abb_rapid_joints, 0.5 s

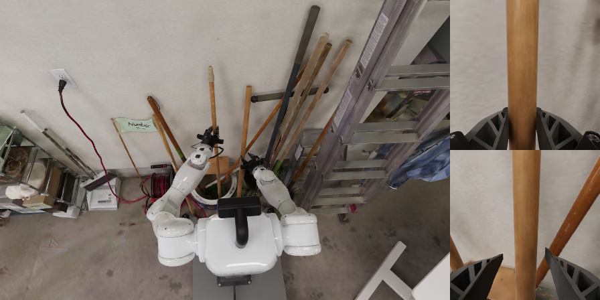R joints -77 -72 57 -59 33 -2 3, 554 -109 663, 85 35 -39, 31 -94 -17, 49. L joints 61 -66 -43 -72 -43 -1 8, 642 63 863, 92 -37 -14, -37 -93 6, 20. Camera -143 42 2003, 49 -2 -87, -6 -100 -1
T_ROB_R: MoveAbsJ [-77.0,-72.1,57.3,-59.1,33.4,-2.3,3.1], vmax, fine, tool0;
T_ROB_R: g_MoveTo 49.4;
T_ROB_L: MoveAbsJ [60.5,-66.4,-43.2,-72.4,-43.0,-1.5,8.4], vmax, fine, tool0;
T_ROB_L: g_MoveTo 19.8;

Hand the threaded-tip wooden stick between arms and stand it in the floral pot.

T_ROB_R: g_MoveTo 50.1;
T_ROB_L: MoveAbsJ [56.9,-69.2,-43.2,-65.7,-43.8,-1.1,5.7], vmax, fine, tool0;
T_ROB_L: g_MoveTo 0.0;
